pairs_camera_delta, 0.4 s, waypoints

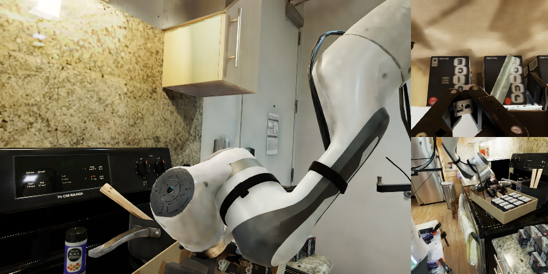R 50 284 586, 28 62 73, -92 -5 40, 57. Camera 325, 5 -100 0

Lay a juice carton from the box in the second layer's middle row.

position x=+1 y=+1 z=+0 rotation rx=-0.5 ry=-0.3 rz=+0.0 grip=-3
